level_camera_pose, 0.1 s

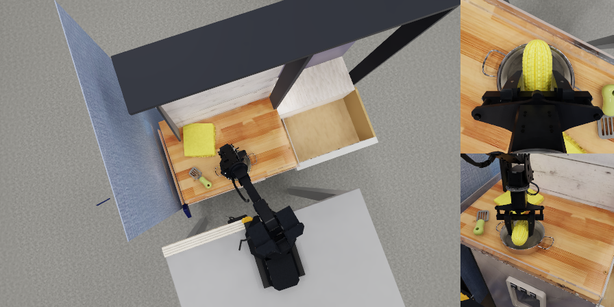R 26 911 47, 17 97 -18, -71 0 -70, 33. Camera 950, 1 100 10, 100 -1 0
R507728262517597482429500430033

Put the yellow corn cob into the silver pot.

R508729261519596481429500430000
